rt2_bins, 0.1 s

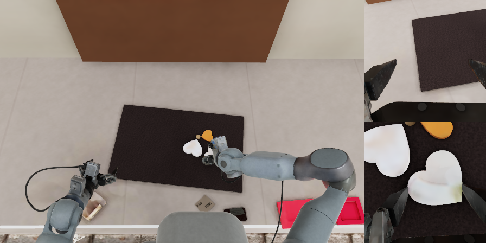R 523 -104 19, 41 13 -90, 30 -96 0, 78. L 422 337 191, 79 -20 -58, -26 -96 -3, 101. Camera -7 32 1353, 47 0 -88, 1 -100 0

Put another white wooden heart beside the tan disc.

0 129 128 136 128 128 128 94 128 128 128 128 128 128 0
